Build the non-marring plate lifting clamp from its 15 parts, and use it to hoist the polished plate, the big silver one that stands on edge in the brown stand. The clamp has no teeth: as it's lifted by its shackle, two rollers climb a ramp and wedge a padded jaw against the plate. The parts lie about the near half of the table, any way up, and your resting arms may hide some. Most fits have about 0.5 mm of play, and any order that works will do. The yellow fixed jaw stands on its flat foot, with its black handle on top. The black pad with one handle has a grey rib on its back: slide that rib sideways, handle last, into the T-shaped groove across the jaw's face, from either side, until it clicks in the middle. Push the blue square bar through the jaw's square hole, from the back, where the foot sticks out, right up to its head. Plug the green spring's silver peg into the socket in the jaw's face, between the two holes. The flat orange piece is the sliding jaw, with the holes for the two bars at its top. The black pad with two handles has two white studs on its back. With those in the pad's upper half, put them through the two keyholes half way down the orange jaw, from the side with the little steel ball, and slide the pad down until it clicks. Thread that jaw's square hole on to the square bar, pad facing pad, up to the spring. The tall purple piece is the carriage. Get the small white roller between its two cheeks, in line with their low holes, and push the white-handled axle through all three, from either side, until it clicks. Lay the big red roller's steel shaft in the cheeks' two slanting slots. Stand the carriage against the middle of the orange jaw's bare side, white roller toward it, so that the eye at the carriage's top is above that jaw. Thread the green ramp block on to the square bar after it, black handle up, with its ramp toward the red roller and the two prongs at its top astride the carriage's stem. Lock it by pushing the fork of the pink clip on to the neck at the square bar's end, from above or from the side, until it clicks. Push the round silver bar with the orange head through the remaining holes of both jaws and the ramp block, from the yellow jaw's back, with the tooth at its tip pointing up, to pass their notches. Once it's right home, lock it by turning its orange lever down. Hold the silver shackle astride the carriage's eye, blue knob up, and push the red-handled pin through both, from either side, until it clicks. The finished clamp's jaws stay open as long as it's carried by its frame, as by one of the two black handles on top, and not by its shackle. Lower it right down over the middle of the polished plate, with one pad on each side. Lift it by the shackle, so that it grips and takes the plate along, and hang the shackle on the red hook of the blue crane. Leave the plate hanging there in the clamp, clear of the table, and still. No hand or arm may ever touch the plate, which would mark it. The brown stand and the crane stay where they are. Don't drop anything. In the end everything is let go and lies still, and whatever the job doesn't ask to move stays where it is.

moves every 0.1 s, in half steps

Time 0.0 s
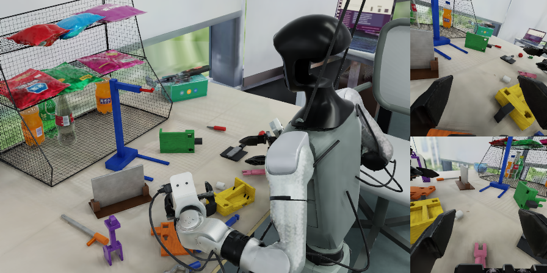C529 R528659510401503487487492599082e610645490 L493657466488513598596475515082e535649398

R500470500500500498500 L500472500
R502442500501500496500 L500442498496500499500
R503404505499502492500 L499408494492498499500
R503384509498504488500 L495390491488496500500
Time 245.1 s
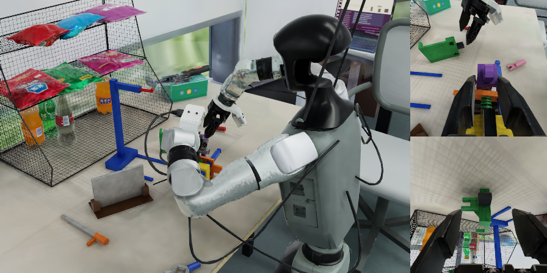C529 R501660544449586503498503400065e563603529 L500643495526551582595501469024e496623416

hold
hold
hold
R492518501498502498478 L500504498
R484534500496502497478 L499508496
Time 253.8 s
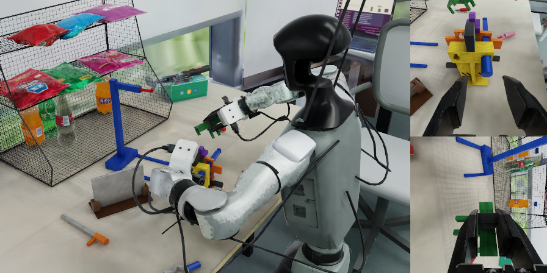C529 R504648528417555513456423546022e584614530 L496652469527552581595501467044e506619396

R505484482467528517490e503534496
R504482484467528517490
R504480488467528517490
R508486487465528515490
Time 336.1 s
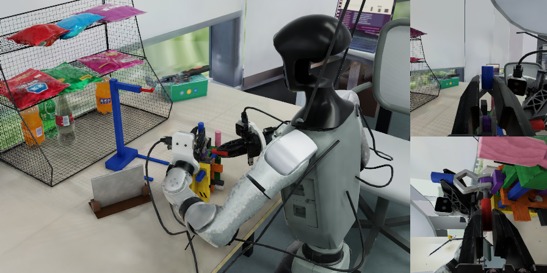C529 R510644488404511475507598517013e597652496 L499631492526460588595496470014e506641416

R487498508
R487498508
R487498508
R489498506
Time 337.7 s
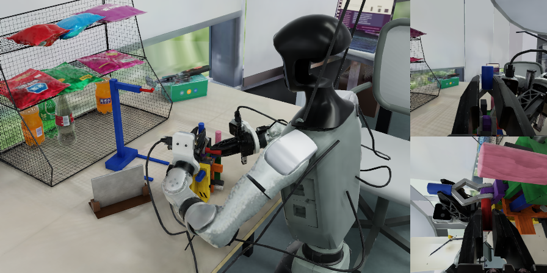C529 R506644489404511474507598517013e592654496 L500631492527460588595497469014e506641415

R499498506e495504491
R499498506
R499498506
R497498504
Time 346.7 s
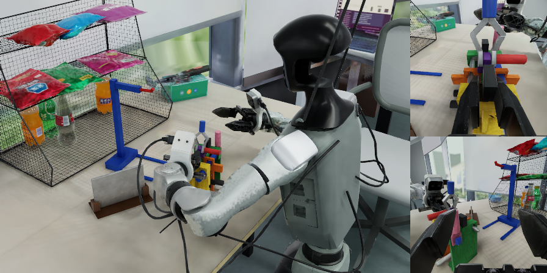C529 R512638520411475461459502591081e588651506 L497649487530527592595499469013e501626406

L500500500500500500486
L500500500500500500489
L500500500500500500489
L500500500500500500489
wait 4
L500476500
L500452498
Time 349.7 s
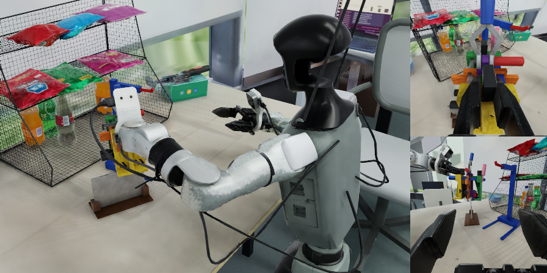C529 R512638520411475461459502591081e588651506 L456619475464533587592499538012e500608402

L471470504511476508490
L469468504511476508490
L473468502511480508490
L482472501511486508490
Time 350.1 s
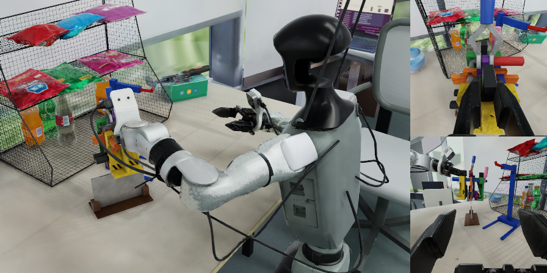C529 R512638520411475461459502591081e588651506 L452620475454533583587499549012e500609403

L486472502511490508490
L488474502511492508490
L487472504511492510490
L490472502511494510490
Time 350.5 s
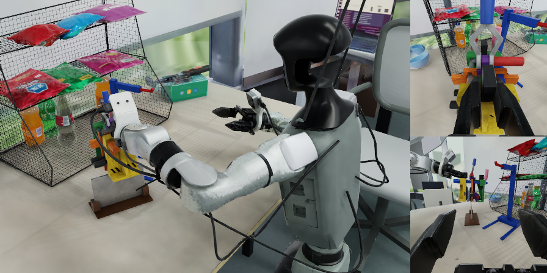C529 R512638520411475461459502591081e588651506 L451622475450533580584499554012e500610403

L493470503511496510490
L493464503511498510490
L493464503511498510490
L493462503511500510490
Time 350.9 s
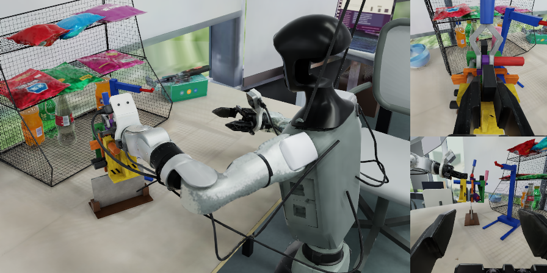C529 R512638520411475461459502591081e588651506 L451623475449532580584499554012e499611403

L494462501511500510490
L494468501507498507490
L496476499505498505490
L496486497
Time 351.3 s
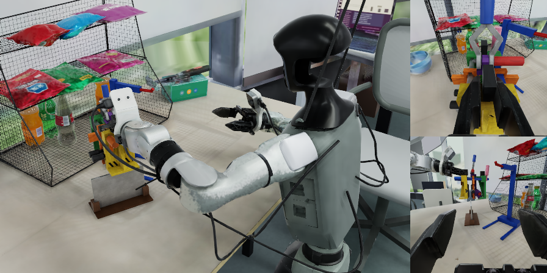C529 R512638520411475461459502591081e588651506 L450619476448528581584500554012e499610403

L498496498
hold
hold
hold
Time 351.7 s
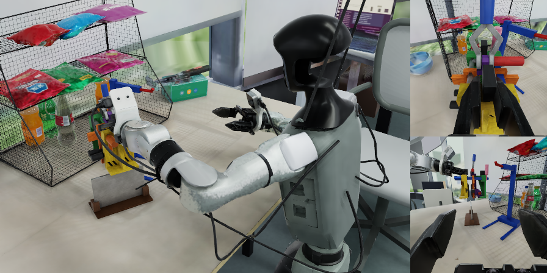C529 R512638520411475461459502591081e588651506 L450618476447527581584500555012e500610403

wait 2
L500506500
L498514500
L498512500
L500512500501502504490
L502516502
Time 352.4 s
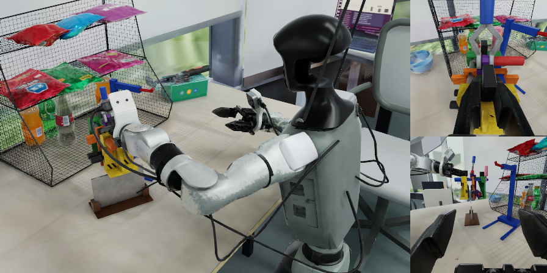C529 R512638520411475461459502591081e588651506 L449620475447527580583499556012e500611403

L502514502
L503512505
L503516507
L503518505
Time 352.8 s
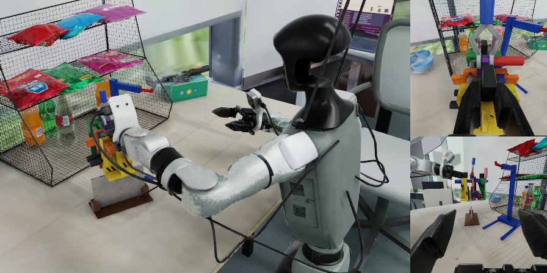C529 R512638520411475461459502591081e588651507 L449622475446526580583500555012e500612403

L503518505
L501518504
L501520504
L503522505
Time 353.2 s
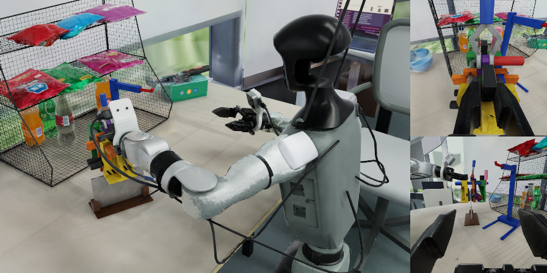C529 R512638520411475461459502591081e588651507 L449624475447526580583500555012e500613403

L504520503
L503518505
L503518505
L503520505
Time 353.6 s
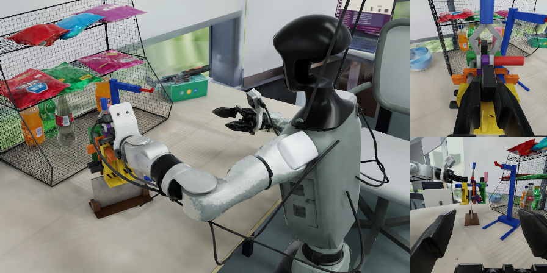C529 R512638520411475461459502591081e588651507 L449626475446526580583500555012e500614403

L503520505
L503520505
L505520505
L504518503
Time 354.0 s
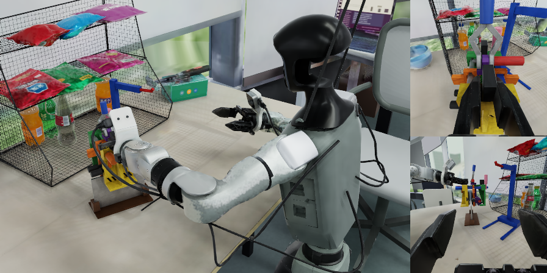C529 R512638520411475461459502591081e588651507 L449629475446526580583500556012e500615403

L505520505
L503520505
L505518505
L503520505
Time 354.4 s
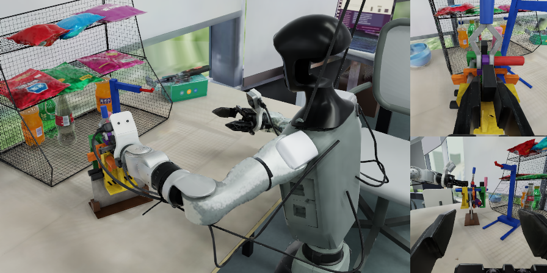C529 R512638520411475461459502591081e588651507 L449631475446526580583500556012e500617403

L505520505
L505520505
L506520503
L505520505
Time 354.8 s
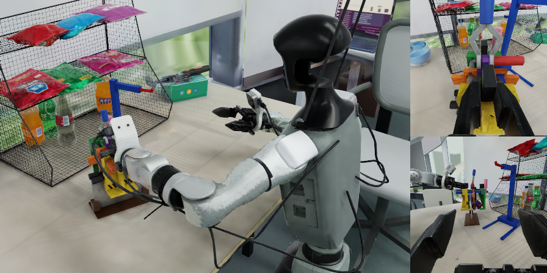C529 R512638520411475461459502591081e588651507 L449634475446526580583500556012e500618403

L505518505
L505520505
L505522505
L505520505
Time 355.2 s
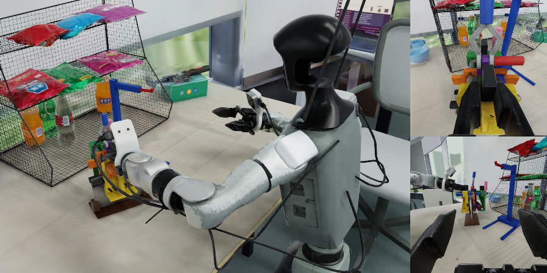C529 R512638520411475461459502591081e588651507 L448637475446526580583500556012e500619403

L505520505
L505520505
L507520507
L507520505
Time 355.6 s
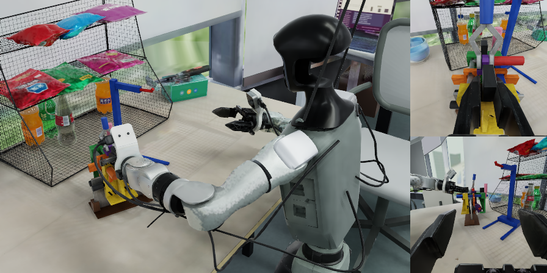C529 R512638520411475461459502591081e588651507 L448639475446526580583500556012e500621404

L507520505
L507518505
L507520507
L507522505
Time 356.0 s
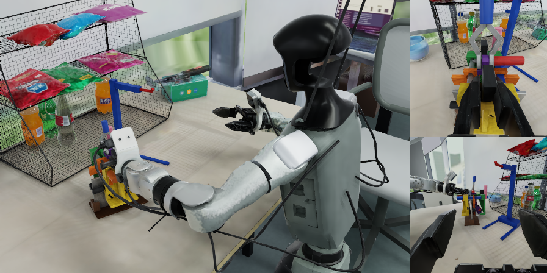C529 R512638520411475461459502591081e588651507 L448641475446526580583500556012e501622404

L507520505
L507520505
L509520507
L509520507
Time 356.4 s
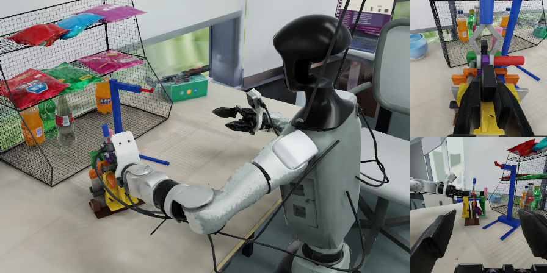C529 R512638520411475461459502591081e588651507 L448644475446526580583500556012e501623404

L507518505
L507516505
L509516505
L509518507
